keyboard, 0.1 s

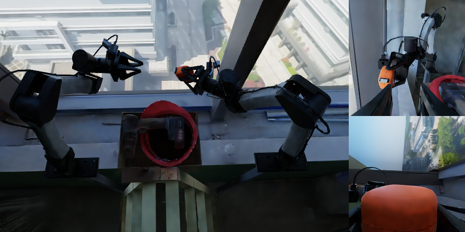R 50 750 508, -86 11 50, 13 99 1, 75. L -128 661 484, 99 -10 -11, -12 -10 -99, 34. Camera 1351, 1 92 40, 100 -1 0

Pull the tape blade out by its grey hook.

R> a3 f13 w3 l2 x5 L> a11 f7 s2 j1 x1
